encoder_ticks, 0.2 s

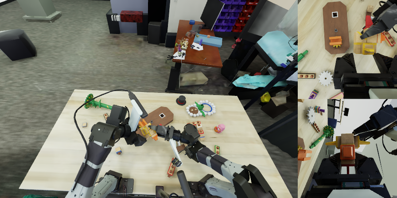R joints 32 73 29 43 -45 -104, 251 67 234, 22 98 -1, -21 6 97, 31. L joints -14 62 75 -73 25 38, 219 114 251, 35 -52 -78, -84 -54 -3, 57. Camera -58 76 865, 63 1 -78, 4 -100 2
2411,2882,2378,2542,1531,868,31,1888,2748,2906,1218,2329,2478,57

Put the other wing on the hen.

2412,2900,2363,2517,1560,870,0,1920,2752,2930,1176,2362,2515,58
